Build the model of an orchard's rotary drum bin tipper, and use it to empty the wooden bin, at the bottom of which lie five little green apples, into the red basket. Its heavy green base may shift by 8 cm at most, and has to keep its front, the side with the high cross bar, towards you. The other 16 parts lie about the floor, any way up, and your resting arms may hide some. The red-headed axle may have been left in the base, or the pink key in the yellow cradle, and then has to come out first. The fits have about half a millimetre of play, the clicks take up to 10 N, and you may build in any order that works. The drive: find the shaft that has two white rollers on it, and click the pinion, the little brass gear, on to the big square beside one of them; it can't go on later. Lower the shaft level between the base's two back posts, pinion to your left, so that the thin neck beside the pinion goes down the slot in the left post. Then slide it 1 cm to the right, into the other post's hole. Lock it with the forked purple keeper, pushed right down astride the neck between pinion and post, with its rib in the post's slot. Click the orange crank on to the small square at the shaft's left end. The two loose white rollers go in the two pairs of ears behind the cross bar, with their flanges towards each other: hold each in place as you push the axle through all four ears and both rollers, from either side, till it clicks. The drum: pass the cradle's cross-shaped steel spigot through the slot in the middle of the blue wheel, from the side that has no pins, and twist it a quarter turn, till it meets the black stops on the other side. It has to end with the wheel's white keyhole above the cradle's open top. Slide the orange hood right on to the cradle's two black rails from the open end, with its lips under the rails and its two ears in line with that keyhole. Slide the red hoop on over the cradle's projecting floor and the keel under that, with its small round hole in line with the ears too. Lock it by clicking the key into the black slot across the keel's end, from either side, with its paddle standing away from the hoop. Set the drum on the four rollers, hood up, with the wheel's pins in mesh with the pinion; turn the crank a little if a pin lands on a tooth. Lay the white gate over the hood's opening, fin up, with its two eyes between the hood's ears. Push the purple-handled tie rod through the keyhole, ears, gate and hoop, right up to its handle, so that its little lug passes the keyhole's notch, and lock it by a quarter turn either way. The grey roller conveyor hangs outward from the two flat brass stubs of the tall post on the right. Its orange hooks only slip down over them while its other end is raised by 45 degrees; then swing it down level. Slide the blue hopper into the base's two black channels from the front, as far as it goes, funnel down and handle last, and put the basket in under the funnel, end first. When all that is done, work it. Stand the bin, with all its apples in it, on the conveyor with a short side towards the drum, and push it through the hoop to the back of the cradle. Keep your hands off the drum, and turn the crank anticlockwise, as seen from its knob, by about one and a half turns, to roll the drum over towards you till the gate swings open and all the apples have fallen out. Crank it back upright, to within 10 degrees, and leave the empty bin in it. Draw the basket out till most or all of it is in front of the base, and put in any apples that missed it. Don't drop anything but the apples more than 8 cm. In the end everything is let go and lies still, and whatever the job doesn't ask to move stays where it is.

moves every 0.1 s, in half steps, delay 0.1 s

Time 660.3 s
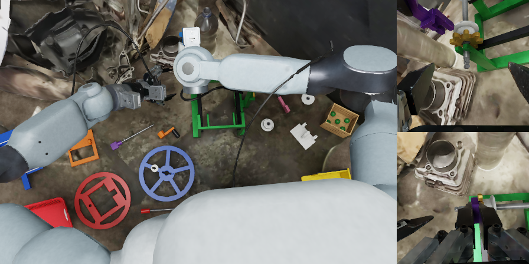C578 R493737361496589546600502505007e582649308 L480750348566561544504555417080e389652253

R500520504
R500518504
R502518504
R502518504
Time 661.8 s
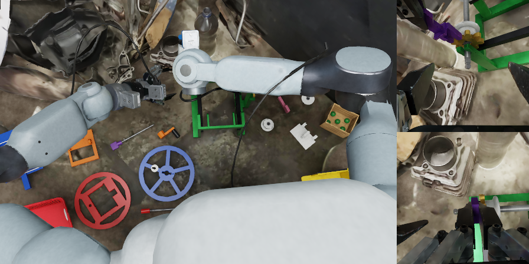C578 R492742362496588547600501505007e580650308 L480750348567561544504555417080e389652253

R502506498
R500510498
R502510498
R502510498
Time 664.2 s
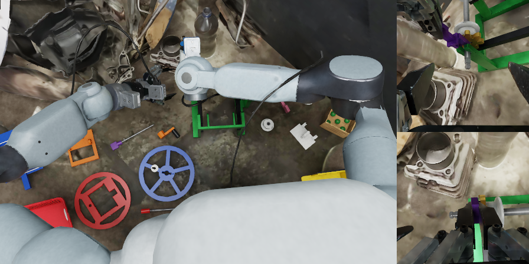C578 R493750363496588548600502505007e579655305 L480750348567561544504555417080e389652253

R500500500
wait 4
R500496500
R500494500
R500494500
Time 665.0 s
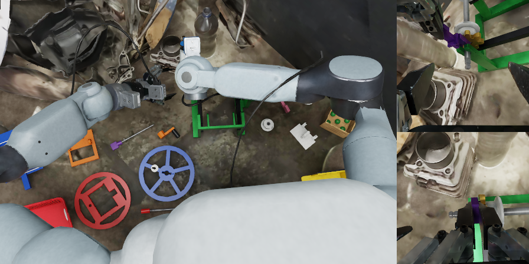C578 R493750363496588548600501505007e579655305 L480750348567561544504555417080e389652253

hold
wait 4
R500500498
R500500494
R500502496
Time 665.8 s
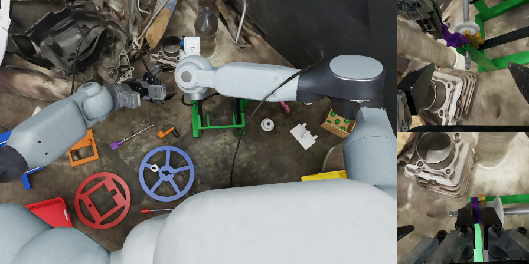C578 R493749363496588548600501505007e579655305 L480750348567561544504555417080e389652253

R500506498
R500510498
R500512498
R500512498
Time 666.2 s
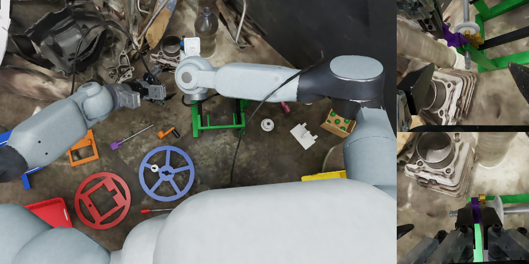C578 R493750362496588548600501505007e579655305 L480750348567561544504555417080e389652253

R500512498
R500512498
R500512498
R500512498
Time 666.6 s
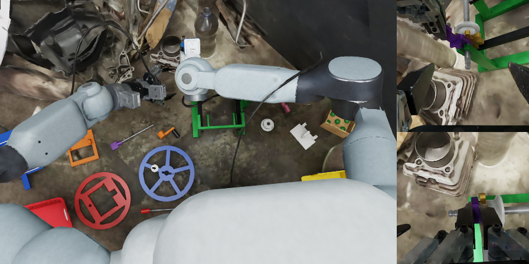C578 R493751362496588548600501505007e579655305 L480750348567561544504555417080e389652253

R500512500
R500512500
R500512500e497518490
R500512500e497518490
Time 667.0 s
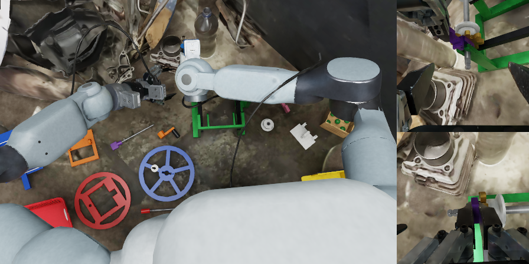C578 R493753362496588548600501506007e579656305 L480750348567561544504555417080e389652253

R500500500
R500500500
hold
hold
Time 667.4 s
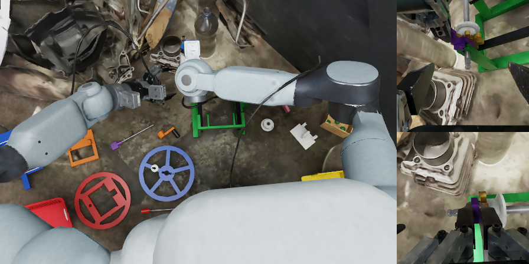C578 R493753362496588548600501505007e579658304 L480750348567561544504555417080e389652253

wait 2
R500502500500498498494
R500504500
R500506500
R500508500
R500508500
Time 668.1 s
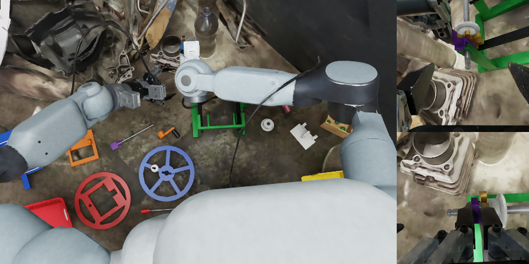C578 R493754362497588548600501506007e578658304 L480750348567561544504555417080e389652253

R500506500
R500506500
R500500500
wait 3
R500500500500500500516
R500500500500500500516
R500500500500500500513
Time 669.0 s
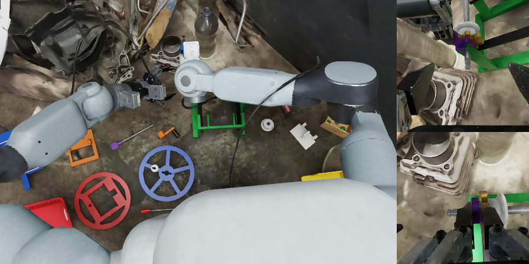C578 R493754362497588548600501506013e578658304 L480750348567561544504555417080e389652253

hold
hold
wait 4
R501480488
R502458476
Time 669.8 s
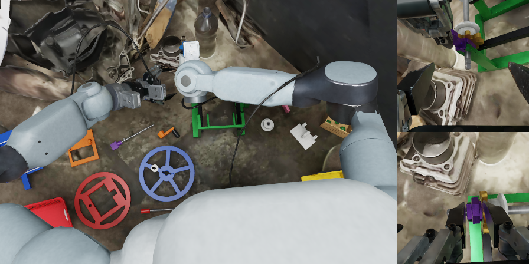C578 R493754362497588547600500506021e579658304 L480750348567561544504555417080e389652253

R510444477
R519444481
R545464493 L493518481490490501460
R556480502 L485536463480480502460
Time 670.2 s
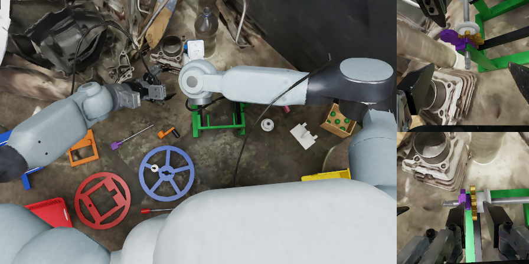C578 R497745358497588548600500506021e585655304 L479750348566561544506554416075e389652253

R538492503 L486546449476478502464
R508496499 L488544447478478502483
R492498495 L488544449478476504494
R496498498 L488544449476478502500
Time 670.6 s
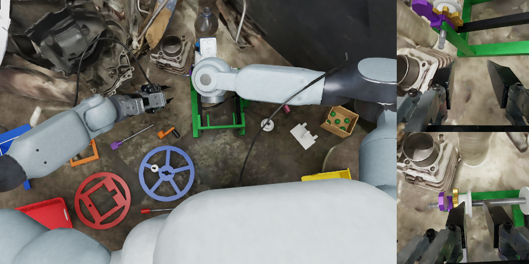C578 R504744359497588548600500506021e591653303 L475759340557570544520541411036e387652249

L488542449478478502500
L482542452478476504500
L488542451478478502500
L488540453478478502500
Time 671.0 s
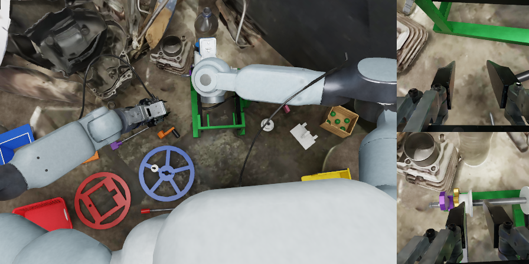C578 R504743359497588548600501506021e591653303 L472768330548578541534526410035e387654246

L484542453478476502500
L488542453478476502500e506522478
L494526471488488501500e505518484
L498520476490490501500
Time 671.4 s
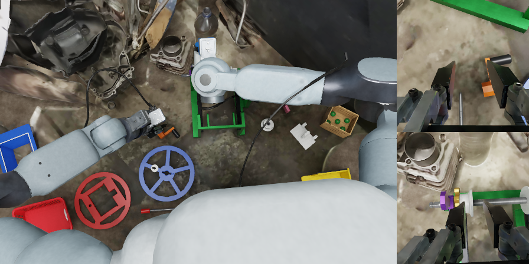C578 R503743359497588548600501506021e591653303 L468776321540585535548513413035e387656243

Re497488508 L490524473486486501500
Re497486508 L492528469486486501500
L493518483492492501500
L495514488494494502500
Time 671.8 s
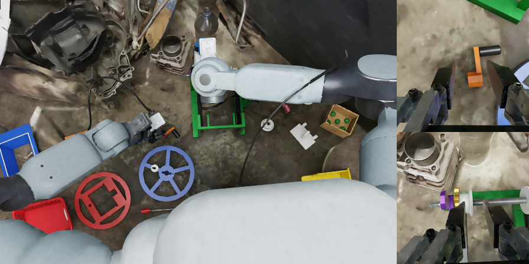C578 R503743358497588547600500506021e591651304 L467780316537588531555506417035e388658241

L493514487492492501500
L493516483492492501500
L493514487494492502500
L495514488494494502500
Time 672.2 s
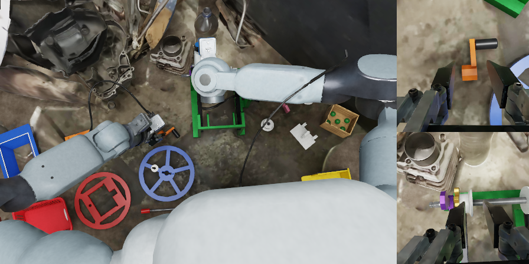C578 R503743358497588548600500506021e591651304 L466782313535589529560503420035e388659241

L495512490496494502500
L495512490496494502500
Re498490506 L497510490494496502500
Re498490506 L498506496e501496510
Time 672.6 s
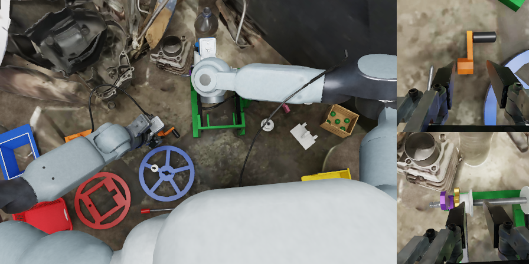C578 R503743358497588547600501506021e591651304 L465784311533590527563500422035e389660240

Le499494510
hold
L498504500
hold
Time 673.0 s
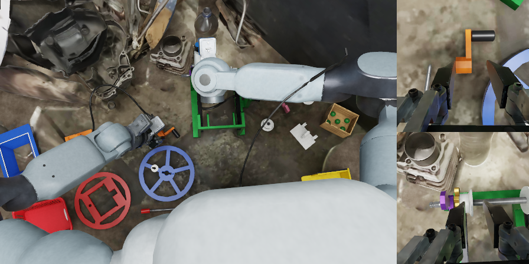C578 R503743358497588548600501506021e591650305 L465784311533591526563499422035e389660242

hold
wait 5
L508520505
L513536509
L512538507
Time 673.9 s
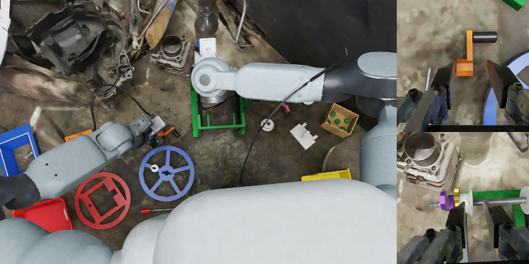C578 R503743358497588548600501506021e591650305 L466787312533591526563500422035e390661243

L504534504
L504528504
L504522502
L504518500
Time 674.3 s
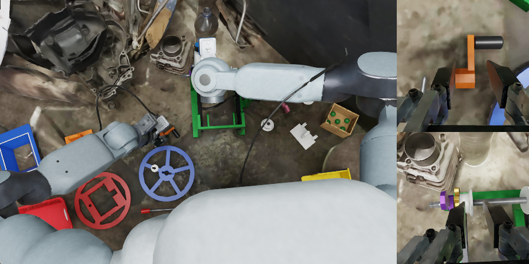C578 R503743358497588548600501506021e591650305 L468793314533591526563500423035e394665245

L504516500
L502514498
L502514498
L502514498
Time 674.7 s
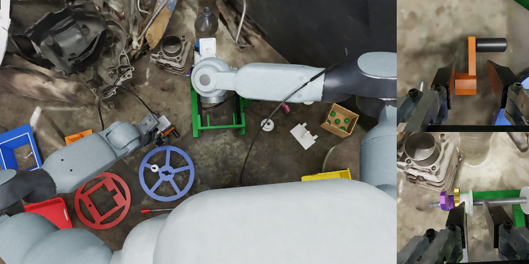C578 R503743358497588548600501506021e591650305 L469795315533591526563500423035e396667246

L504512498
L500508498500500500465
L500504496500500500465
L498502496500500500477
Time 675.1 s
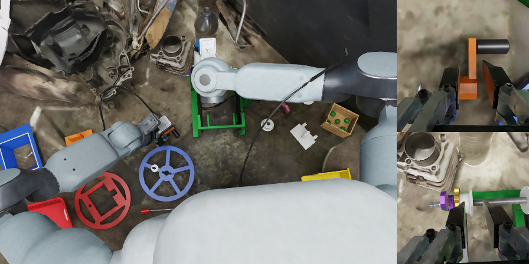C578 R503743358497588548600501506021e591650305 L469797315533591527563500423016e397668247

L498502498500500500494
L500502498500502500494
L498502498500502500494
hold
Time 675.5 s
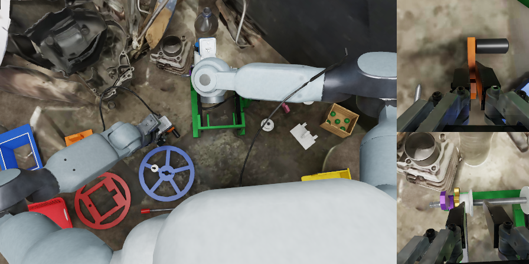C578 R503743358497588548600501506021e591650305 L470797315533591527563500422007e397668246

L498502498
L498502496
L498502496
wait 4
R522498502 L498472500
R544496503 L498444502
R560494507 L505448516504514506494
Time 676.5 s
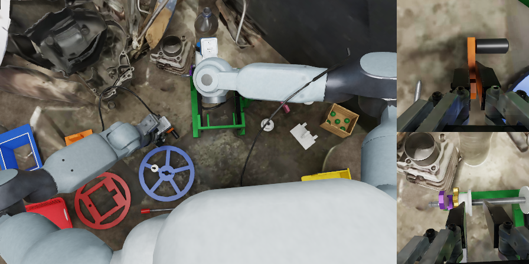C578 R506743359496588548600501506021e593649304 L468795314532591526563500422008e396667247

R556494504 L512466525507528513494
R554492502 L510480523509534515494
R556494502 L506484523507534515494
R556494504e548496476 L504486522507532515494
